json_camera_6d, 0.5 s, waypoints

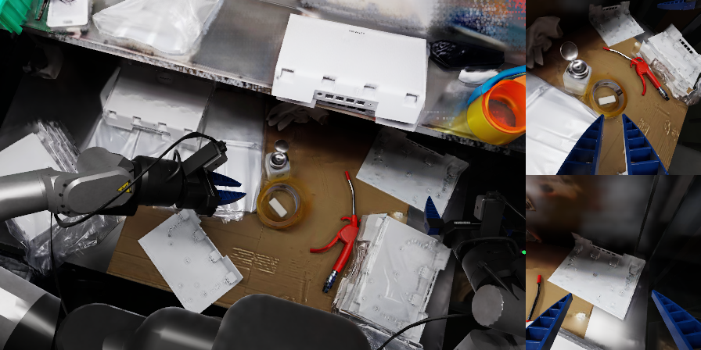R 409 60 932, 1 -59 80, 100 1 -1, 102. L -54 33 913, 77 11 63, 37 73 -57, 22. Camera 1062, 0 -27 -96
{"right": {"position": [0.409, 0.060, 0.932], "rotation": [0.007, -0.804, -0.594, 1.000, 0.013, -0.005], "gripper": 0.102}, "left": {"position": [-0.054, 0.033, 0.913], "rotation": [0.524, -0.674, -0.521, 0.369, 0.731, -0.574], "gripper": 0.022}}

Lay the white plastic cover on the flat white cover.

{"right": {"position": [0.409, 0.060, 0.932], "rotation": [0.007, -0.804, -0.594, 1.000, 0.013, -0.005], "gripper": 0.102}, "left": {"position": [-0.208, -0.084, 0.881], "rotation": [0.153, -0.789, -0.595, 0.836, 0.425, -0.347], "gripper": 0.023}}
